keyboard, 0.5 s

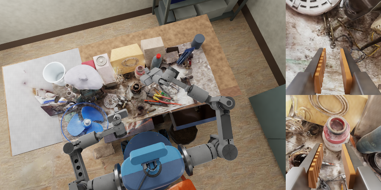R 15 1137 437, -36 79 50, 81 0 58, 20. L -186 1290 178, -11 95 31, 94 -1 35, 15. Camera 1348, 0 97 24, 100 0 0

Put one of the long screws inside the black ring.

R> x1 L> d4 f1 w2 q6 x1
